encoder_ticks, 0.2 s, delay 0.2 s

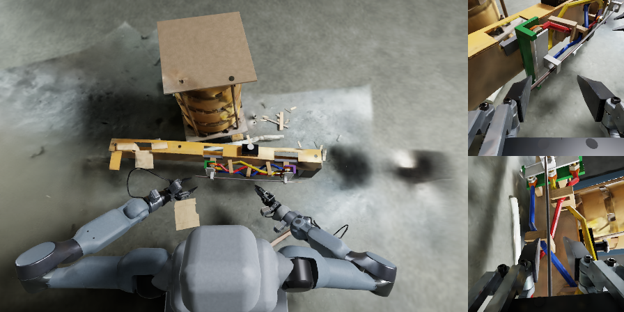R joints -78 22 -14 107 -43 3 31, 357 -157 297, 74 64 -21, 27 0 96, 30. L joints 38 -1 40 -120 -55 -10 10, 371 162 365, 51 -71 -48, -81 -59 0, 54. Camera 57 -22 1546, 36 -2 -93, -2 -100 1
1158,2302,1888,3261,1562,2080,2401,30,2475,2038,2508,685,1419,1932,2167,54

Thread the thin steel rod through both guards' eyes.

1153,2297,1889,3264,1563,2078,2404,30,2475,2038,2508,685,1419,1932,2167,55
